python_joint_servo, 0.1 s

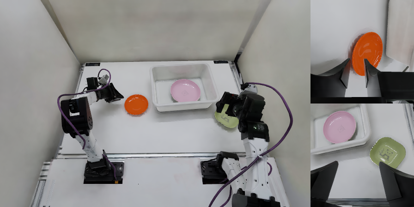R joints -10 42 50 -39 -9 7, 248 -315 246, 86 1 -50, -9 -98 -18, 87. L joints 9 108 63 -9 40 -17, 418 252 68, 54 -57 -61, 0 -73 68, 27. Camera -178 31 967, 52 0 -85, -1 -100 -1
right.servo_j([-0.175, 0.728, 0.867, -0.680, -0.161, 0.122])
right.gripper.move(0.087)
left.servo_j([0.157, 1.883, 1.091, -0.161, 0.700, -0.302])
left.gripper.move(0.027)

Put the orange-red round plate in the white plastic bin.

left.servo_j([0.184, 1.921, 1.047, -0.114, 0.776, -0.271])
